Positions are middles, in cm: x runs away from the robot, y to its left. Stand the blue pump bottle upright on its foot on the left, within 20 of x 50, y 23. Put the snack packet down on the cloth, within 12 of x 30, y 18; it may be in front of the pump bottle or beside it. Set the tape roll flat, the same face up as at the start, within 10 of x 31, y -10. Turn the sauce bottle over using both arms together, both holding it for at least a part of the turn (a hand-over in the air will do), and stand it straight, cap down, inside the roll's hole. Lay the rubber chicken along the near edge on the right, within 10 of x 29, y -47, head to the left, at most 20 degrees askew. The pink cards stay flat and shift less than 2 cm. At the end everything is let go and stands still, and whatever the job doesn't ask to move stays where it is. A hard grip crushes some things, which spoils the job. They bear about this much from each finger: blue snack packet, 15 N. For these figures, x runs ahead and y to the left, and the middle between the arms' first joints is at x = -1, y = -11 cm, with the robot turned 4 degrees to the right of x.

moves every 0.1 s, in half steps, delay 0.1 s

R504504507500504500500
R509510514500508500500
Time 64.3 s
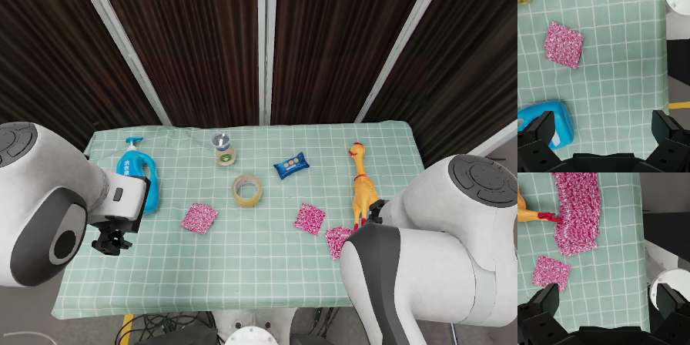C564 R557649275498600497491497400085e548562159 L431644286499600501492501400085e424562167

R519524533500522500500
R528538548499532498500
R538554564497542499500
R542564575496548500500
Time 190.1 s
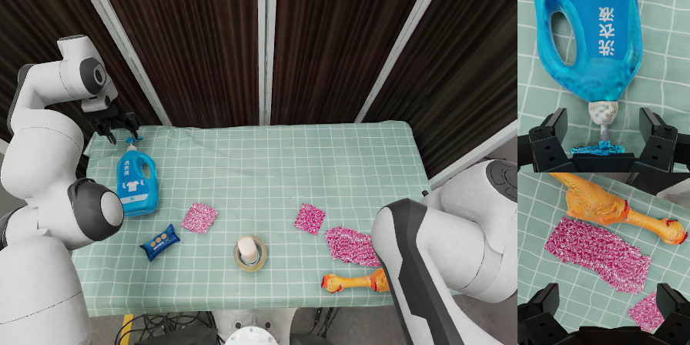C564 R579663281500600500407500463085e540556177 L382700374506593464402499481064e405626282

L502492496e495480496
L503498498e495480496
R500500504 L505502497
R500500504 L505502497e495480496
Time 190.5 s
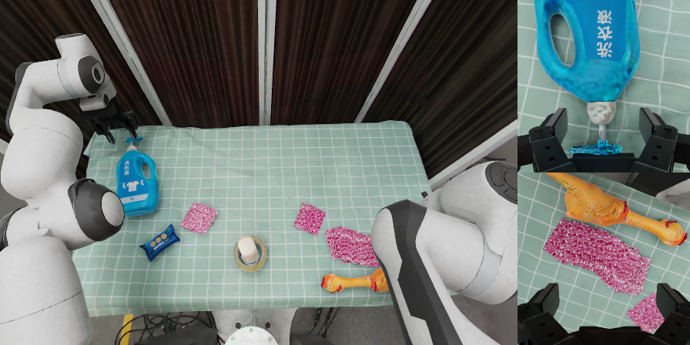C564 R579663281500600500407500463085e540556177 L381699374506593464402499481064e405626282

R500500504 L505502497
R500500504 L505502497e495480496
R500500504 L503500498e495480496
R500500504 L503500498e495480496
R500500504 Le495480496
Le495480496
L501496502e495480496
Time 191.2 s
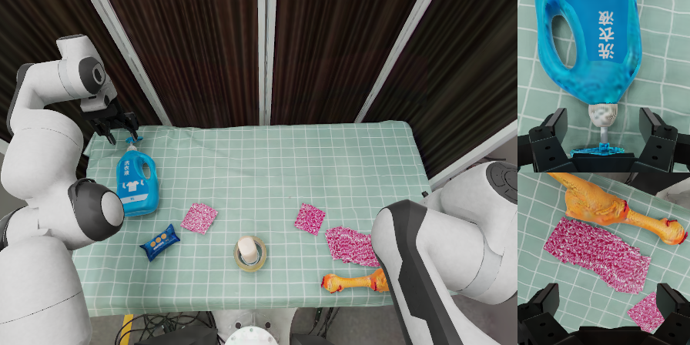C564 R579663281500600500407500463085e540556177 L382700373507593463402499480064e405626282

L499494503e498480497
L499494503e498480497
L498494501e498480497
L496496500e498482497
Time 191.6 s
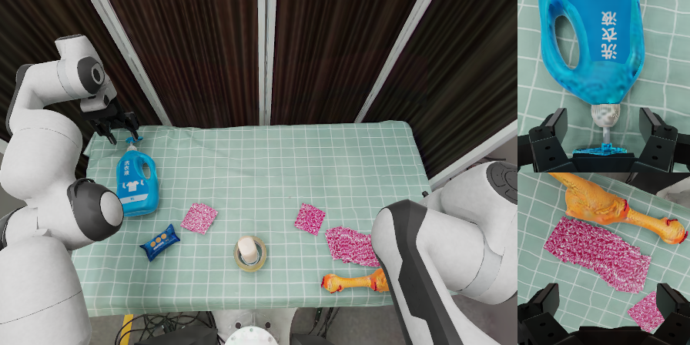C564 R579663282500600500407500463085e540556177 L382699373508593464402501480064e405626282

Le498482497
L497502499e498484497
L497504499e499486498
L497504499e499486498
Le499486498
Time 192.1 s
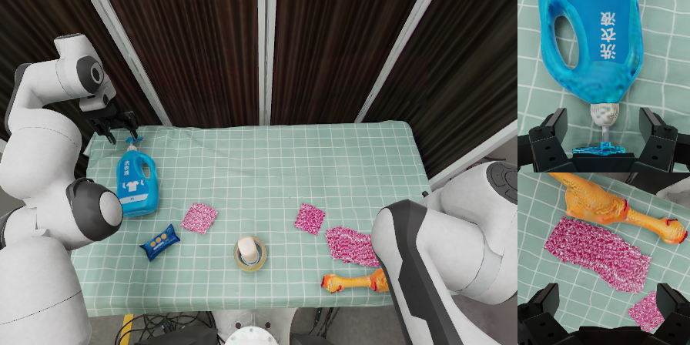C564 R579663282500600500407500463085e540556177 L382699373508593464402500480064e405625282

Le499486498
L504500502e499486498
L504498502e499486498
Le499486498
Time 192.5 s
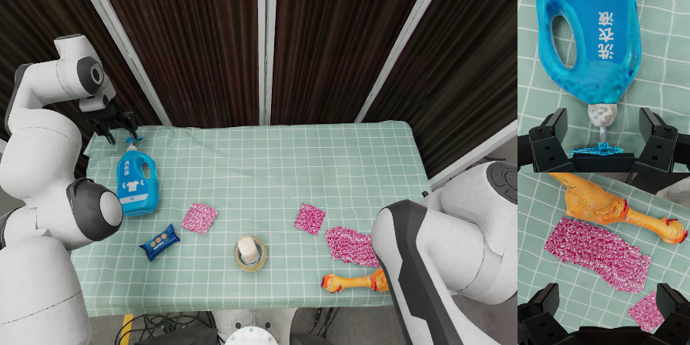C564 R579663282500600500407500463085e540556177 L382699373507593464402500480064e405625282

Le498486497
Le498486497
Le496486498
Le496486498
Le496486498
Le496486498
L498518501e496490498
L498536501503498501500e496494498
L497552502e494498499
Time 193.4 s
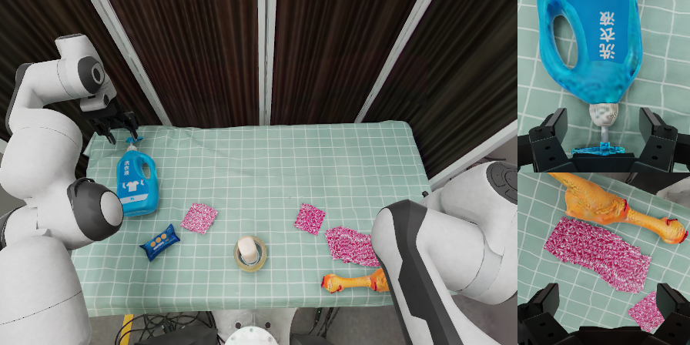C564 R579663282500600500407500463085e540556177 L382700374507593464402499480064e405625282

L500564500
L500560496
L499554498
L498542501e494510499
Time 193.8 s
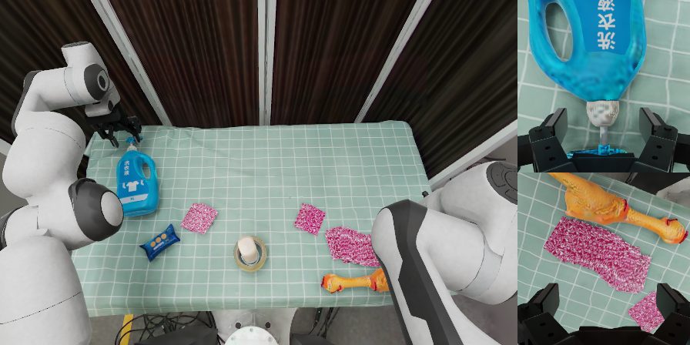C564 R579663282500600500407500463085e540556177 L381707374506593465402499481064e405626282

L499538503e494508499
L498534504e494506499
L499534506504496500500e494506499
L499534506e494506499
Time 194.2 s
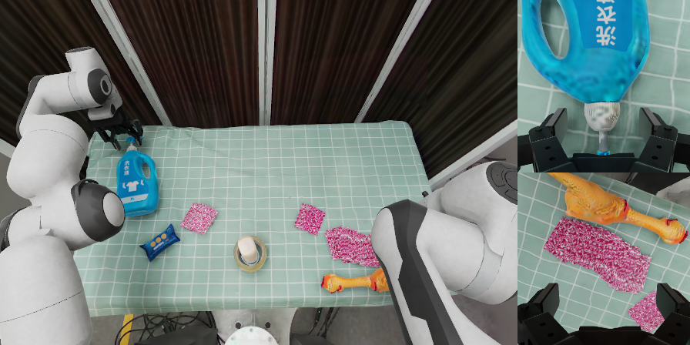C564 R579663282500600500407500463085e540556177 L381710374506593465402499480064e404627282

L499536503
L501532497
L502526499
L500520500
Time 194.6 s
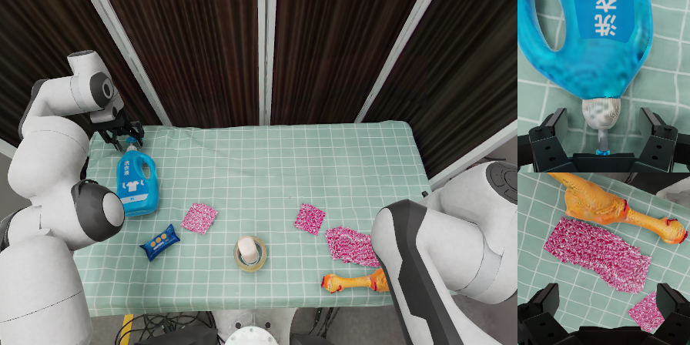C564 R579663282500600500407500463085e540556177 L381713374506594466402499481064e404627282

L500518500
L500516500
L500516500
L500516500
L501516502
L503512501
